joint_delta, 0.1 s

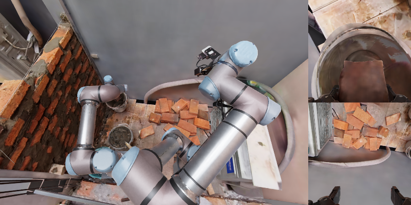R joints 45 -127 110 -94 -70 -41, 372 -292 1044, 50 -1 -87, -1 100 -1, 88. L joints 93 -4 54 -139 -91 -49, 758 409 235, -2 -1 -100, -79 61 1, 80. Camera -108 -19 1615, 49 0 -87, -2 -100 -1

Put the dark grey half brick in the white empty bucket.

L504659345486503475460
